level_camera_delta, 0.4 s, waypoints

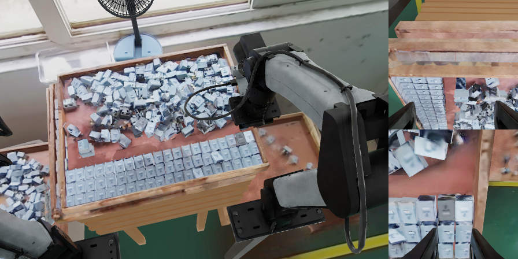R 134 661 364, -2 100 5, 98 1 22, 30. L -390 599 271, 34 94 8, -25 1 97, 68. Camera 737, 1 88 47, 100 -1 0

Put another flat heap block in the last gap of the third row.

R564429511493499499539 L500500500500500500501
